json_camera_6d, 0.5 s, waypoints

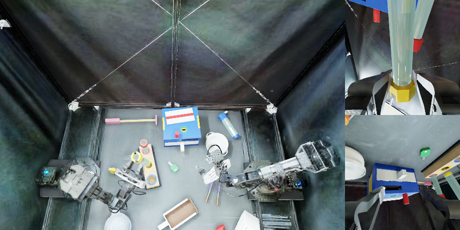R 146 232 1094, -52 -20 83, -81 43 -40, 61. L -157 204 1062, 41 -90 17, -88 -34 35, 31. Camera 1228, 2 -44 -90
{"right": {"position": [0.146, 0.232, 1.094], "rotation": [0.278, 0.880, 0.384, -0.809, 0.430, -0.400], "gripper": 0.061}, "left": {"position": [-0.157, 0.204, 1.062], "rotation": [0.255, 0.286, 0.924, -0.876, -0.336, 0.346], "gripper": 0.031}}

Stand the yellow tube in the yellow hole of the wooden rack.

{"right": {"position": [0.145, 0.232, 1.094], "rotation": [0.278, 0.880, 0.384, -0.809, 0.430, -0.400], "gripper": 0.061}, "left": {"position": [-0.153, 0.208, 1.070], "rotation": [0.282, 0.277, 0.918, -0.872, -0.326, 0.366], "gripper": 0.000}}
